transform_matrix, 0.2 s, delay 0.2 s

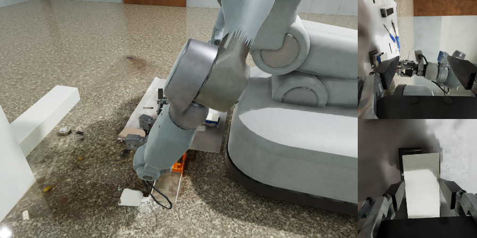R 197 -104 39, 17 3 -98, 1 -100 -3, 56. L 277 80 179, 13 -99 0, 0 0 100, 79. Camera 30 832 664, 22 -79 -57, -96 -27 0
right matrix: 0.985 0.010 0.172 0.197 0.005 -1.000 0.028 -0.104 0.172 -0.027 -0.985 0.039; gripper: 0.056
left matrix: 0.991 0.003 0.133 0.277 0.133 -0.003 -0.991 0.080 -0.003 1.000 -0.004 0.179; gripper: 0.079

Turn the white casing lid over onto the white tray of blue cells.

right matrix: 0.986 0.008 0.169 0.196 0.007 -1.000 0.007 -0.107 0.169 -0.006 -0.986 0.033; gripper: 0.044
left matrix: 0.991 0.002 0.136 0.278 0.136 -0.003 -0.991 0.080 -0.002 1.000 -0.003 0.180; gripper: 0.080
